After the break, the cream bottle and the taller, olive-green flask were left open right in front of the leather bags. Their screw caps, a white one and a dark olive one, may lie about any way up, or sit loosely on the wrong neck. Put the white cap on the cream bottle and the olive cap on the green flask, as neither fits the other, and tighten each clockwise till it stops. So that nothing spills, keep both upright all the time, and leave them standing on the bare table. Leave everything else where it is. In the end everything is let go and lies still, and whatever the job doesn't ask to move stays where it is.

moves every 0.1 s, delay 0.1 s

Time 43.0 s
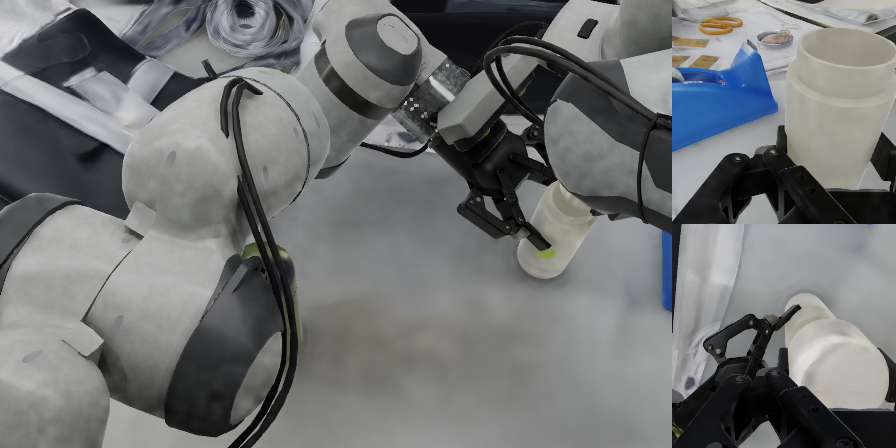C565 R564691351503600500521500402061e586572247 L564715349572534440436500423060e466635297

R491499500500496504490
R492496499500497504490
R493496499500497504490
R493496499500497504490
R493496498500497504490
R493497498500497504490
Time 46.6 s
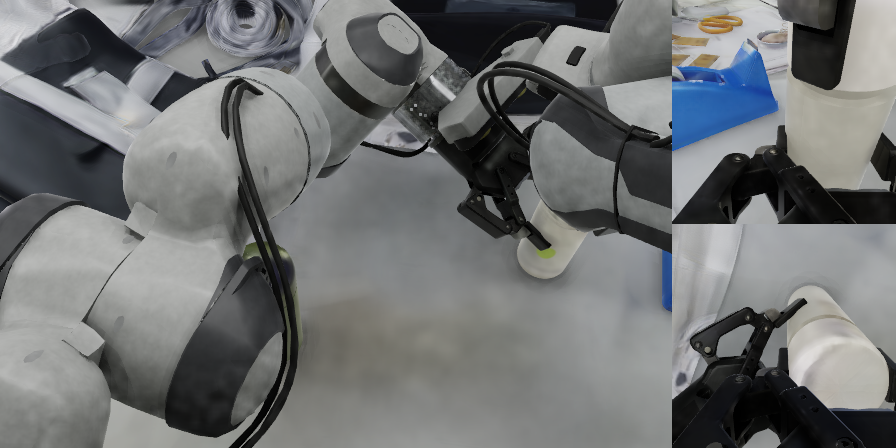C565 R562699351499600501523502403061e583572251 L564715350572534440436500423060e466636297

R501514500498533498490
R501514500498540498490
R501514499498545498490
R501514499498547498490
R501514499498548498490
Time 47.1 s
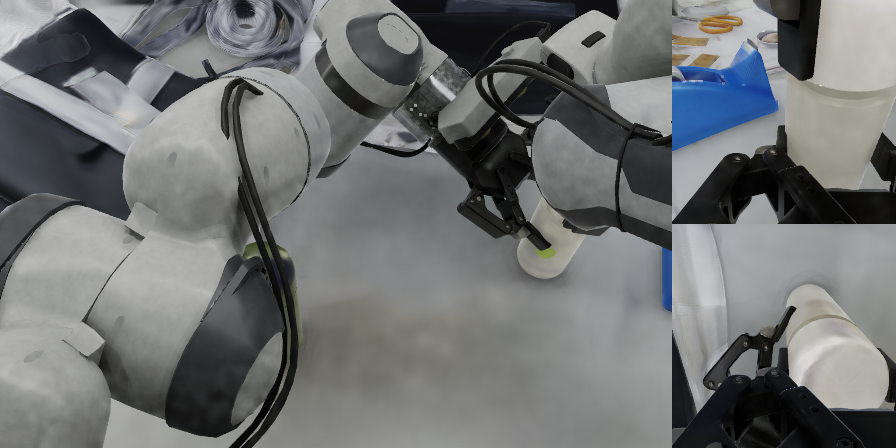C565 R562699351498600501481501402061e583572251 L564715350572534440436500423060e466636297

R501514499498548498490
R501512499499548498490
R500510499499549498490
R500508499499549498490
R500508499499548498490
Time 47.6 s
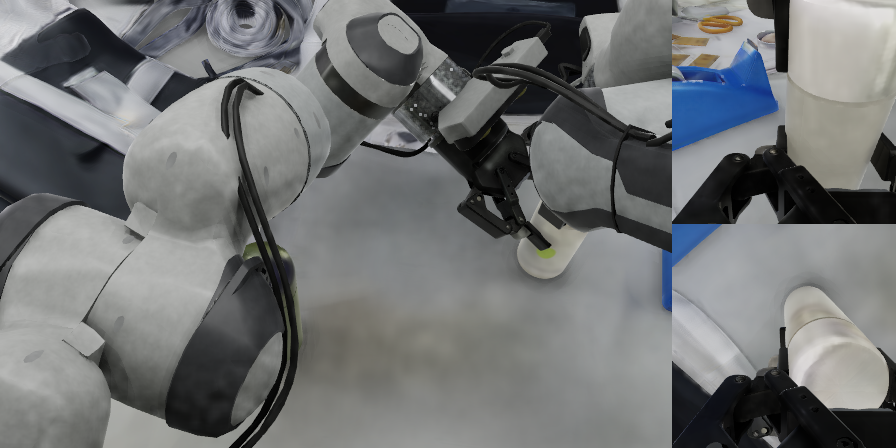C565 R562700351498600501428499430061e582572252 L564715350572534440436500423060e466636297

R500507499498548497490
R500507498498548497490
R501506498498548497490
R501505498498548497490
R500505498498549497490
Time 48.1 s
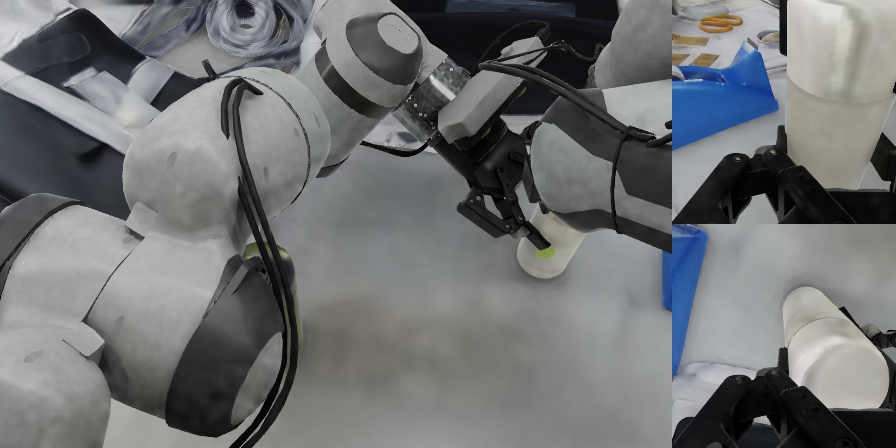C565 R562700352498600501401498489061e582572251 L564715350572534440436500423060e466636297

R500504498498549497490
R500503498498550498490
R500503498498550498490
R500503498498550498490
R500503498498550498490
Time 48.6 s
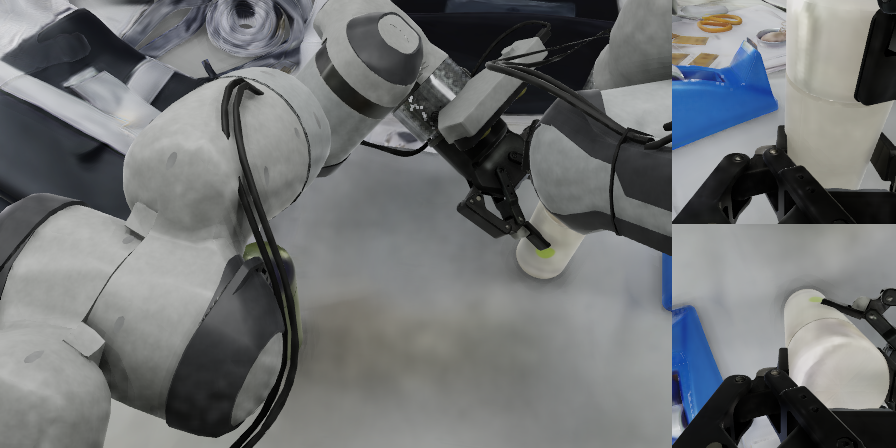C565 R562701351498600501412498548061e582572251 L564715350572534440436500423060e466635297

R500503498498550498490
R500500500500500500490
R500500500500500500490
R500500500500495500490
R500500500500496500490
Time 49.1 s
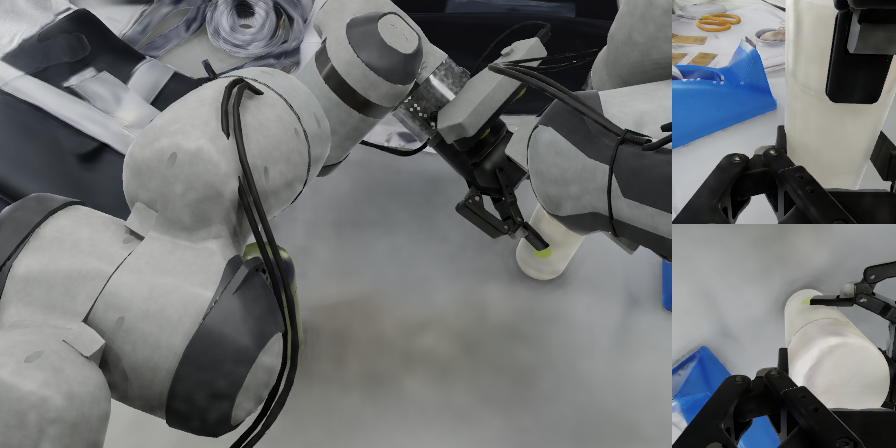C565 R562701351499600501427498568061e582572251 L564715349572535439435500424061e466635297

hold
hold
hold
R500500500500505500490
R500501500500513500490
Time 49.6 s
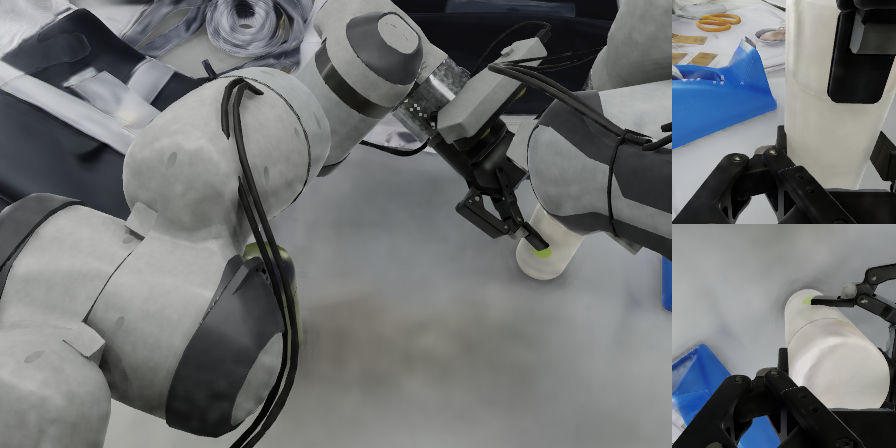C565 R562701351499600501425498566061e582572251 L564715349572535439435500424061e466635297

R500501500500518500490
R500501500500520500490
R500501500500518500490
R500501500500514500490
R499501500500511500490 L502499499
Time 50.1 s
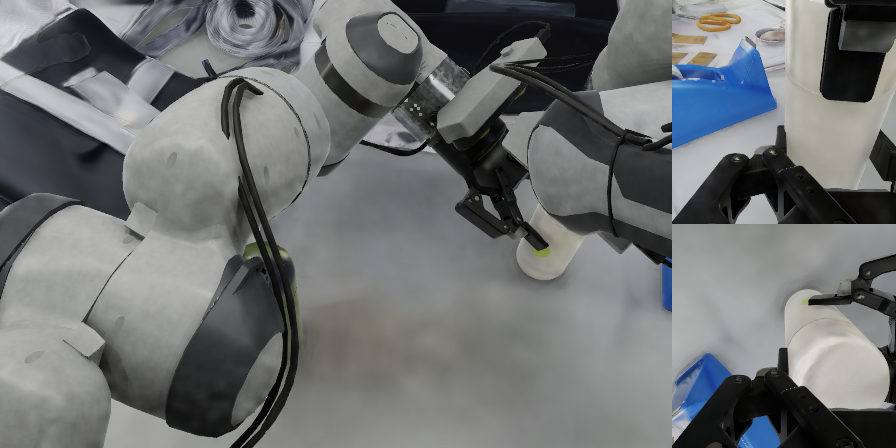C565 R562701351499600501433498574061e582572251 L564715350572535439435500424061e466635297

R499501500500509500490 L502499499
R499501501500508500490 L502499499
R499501501500508500490 L502499499
R499501501500507500490 L502499499
R499501501500505500490 L502499499
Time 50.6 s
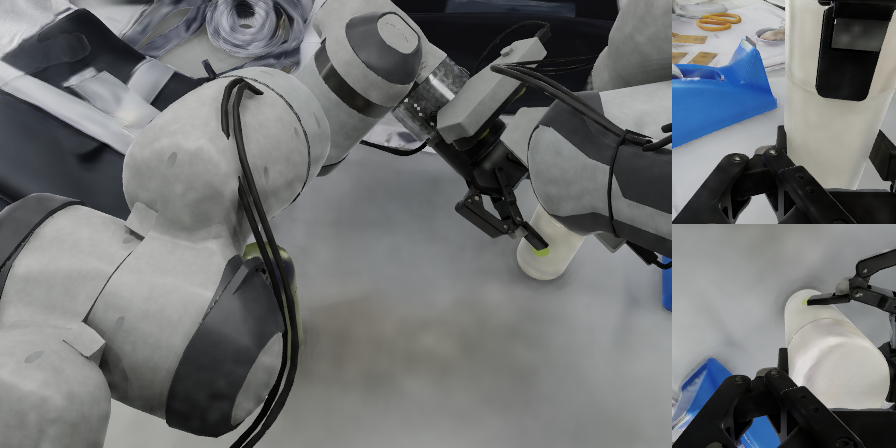C565 R562701351499600501437498578061e582572251 L564715350572535439435500424061e466635297

L502499499
L502499499
L502499499
L502499499
L502498499
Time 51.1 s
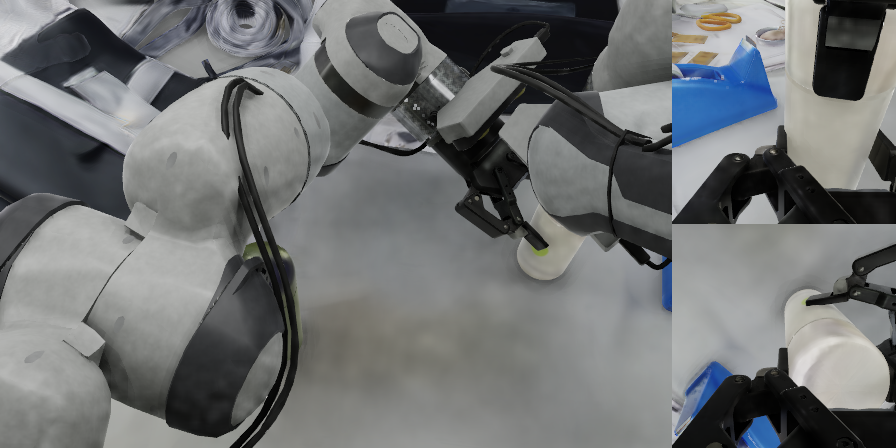C565 R562701351499600501440498580061e582572251 L564715350572535440435500424060e466635297

L502498499
L502498499
L502498499
L502498499
L502498499
L502498499
L502498499
R499501501500507500490 L502498499
R499502501500514500490 L502498499
R499502501500518500490 L502498499
R499502501500519500490 L502498499
R499502501500514500490 L502498499
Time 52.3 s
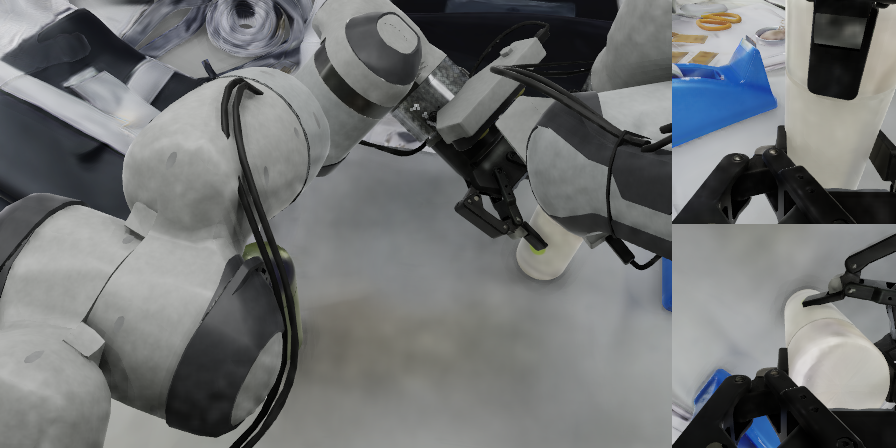C565 R562701351499600502449498586061e581572251 L564715350572535440435500424061e466635297

R500502500500509500490 L502498499
R500502500500505500490 L502498499
R500502500 L502498499
R500502500 L502498499
L502498499
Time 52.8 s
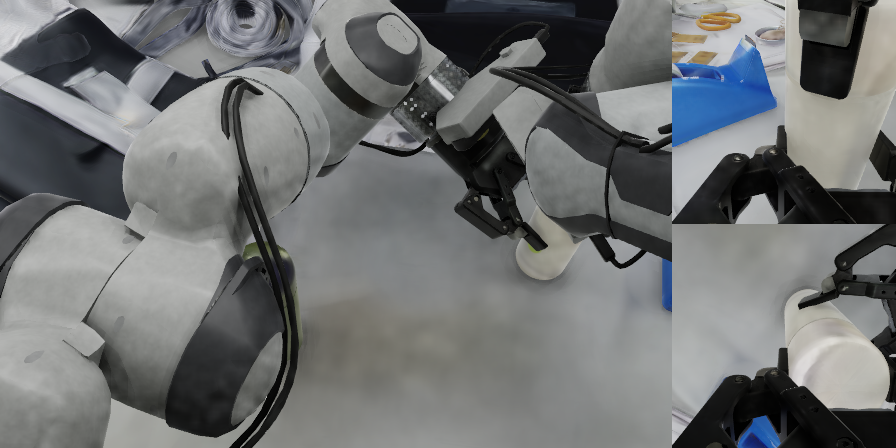C565 R562701351499600502457498590061e581572251 L564716350572535439435500424060e466635297

L502498499
L502498500
L502497500
R500502500500501500526 L502497500499499499528
R500502500500500500526 L502497500499499499528
R500496500500500500526 L498495503499499499528
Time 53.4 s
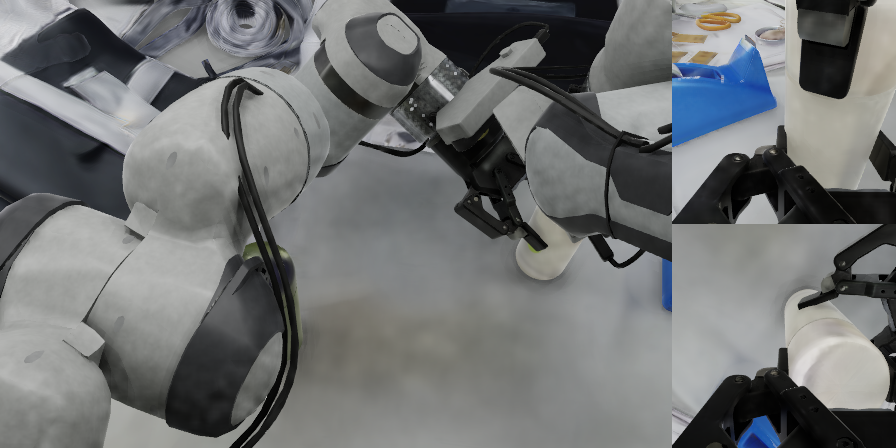C565 R561701351499600502458498591064e581572251 L564716350572535440436500424064e466635297

R503489500500498499520 L493491507499499499521
R506470500500498499511 L480482518500500499512
R507453499 L468474528
R508441496499497499500 L458465535
R510435494499497498500 L452458537
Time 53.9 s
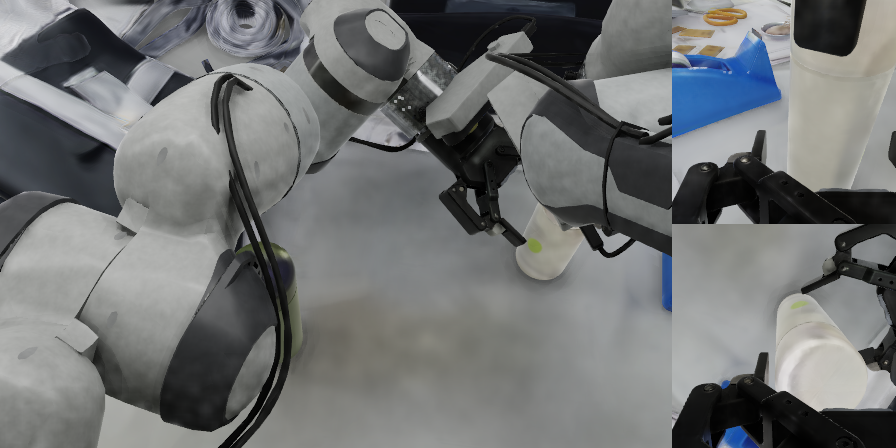C565 R559694353498600503461497592087e582572248 L559714355574535442438501422088e463636298

R511448493499497498500 L459461529499503500500
R513463492499497497500 L468467520499503501500
R514479492498496497500 L481477509499504501500
R514489493498496496500 L489485501499504502500
R514493494498496496500 L493489497499504502500
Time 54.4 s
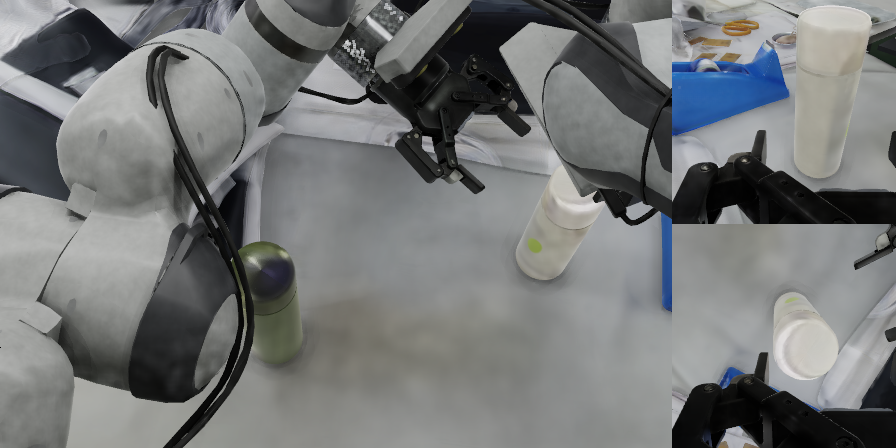C565 R558681352496600504461495592087e585571241 L549706364575534443439502421088e458636301

R514494495498496496500 L493491497499504502500
R515494495498497496500 L493491497499504502500
R515494495498497496500 L493491497499504502500
R513494496499497497500 L494492499499503502500
R509494498500497498500 L495494501
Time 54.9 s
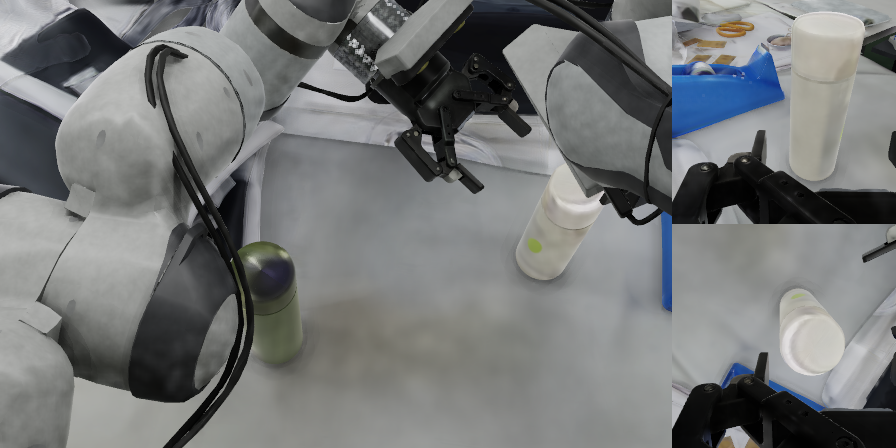C565 R560681352498600502460497592087e585571241 L549704363573534441437501422088e458636301

R505496498 L496497501
R502498499 L497500501
L498501501
hold
R501502500
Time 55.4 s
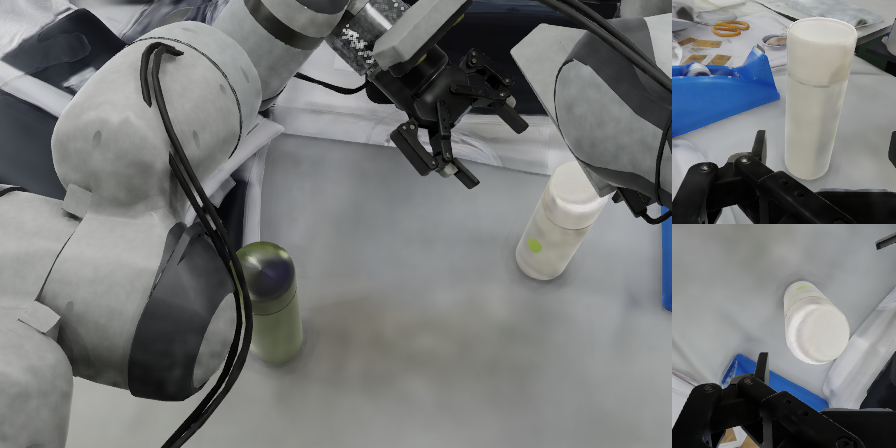C565 R562679351500600502458498591087e585571239 L547703363572535440436500423088e457636301

R500502500
R500502500
R499502499
R499502499
R499502499
hold
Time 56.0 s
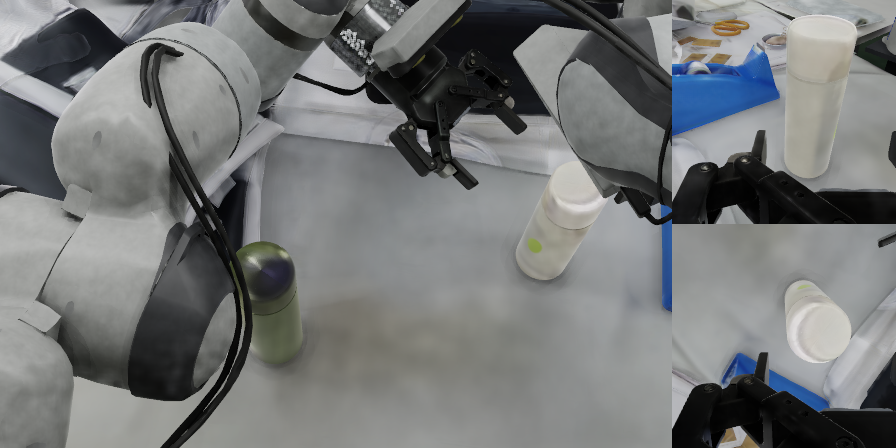C565 R562680351500600502458498591087e586571239 L547703363572535440436499423088e457636301

hold
hold
R498500501
R498500501
R498500501
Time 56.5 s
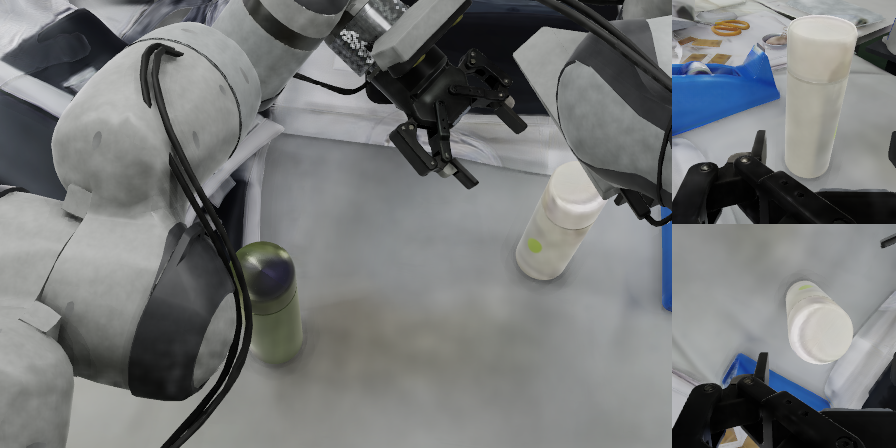C565 R562680351500600502458498591087e586571239 L547703363572535440436500423088e457636301

R498500501
R499500501
hold
hold
hold
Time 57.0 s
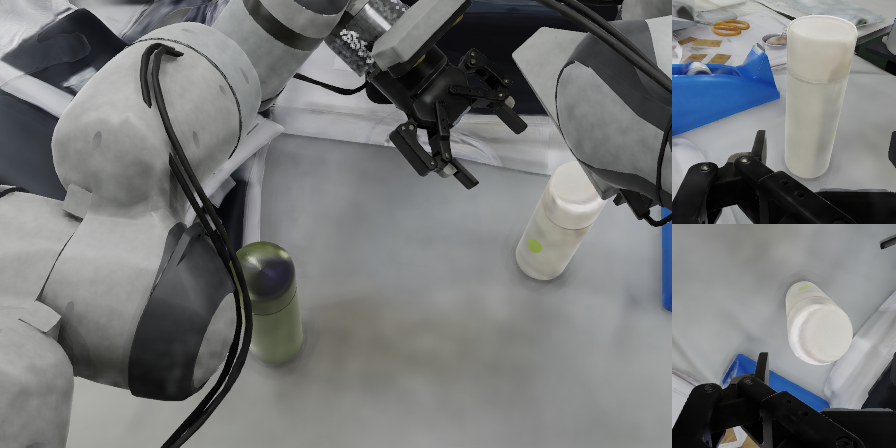C565 R562680351500600502457498590087e586571239 L547703363572535440436500423088e457636301

hold
hold
hold
hold
hold
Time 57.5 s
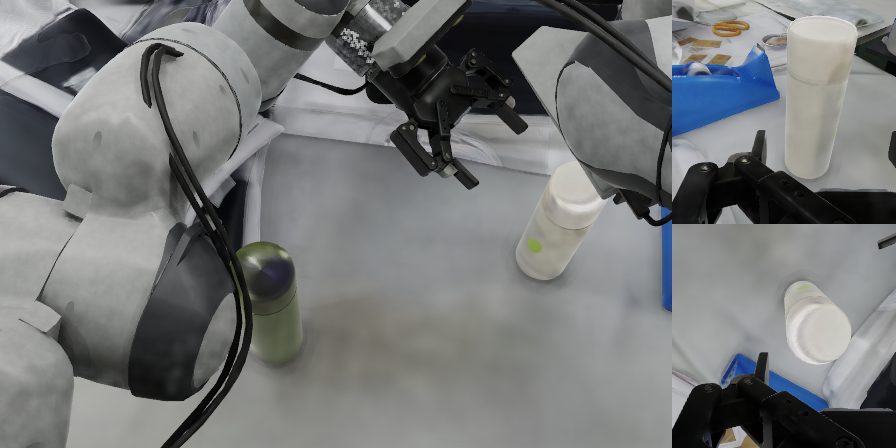C565 R562680351500600502457498590087e586571239 L547703363572534440436500423088e457636301

done
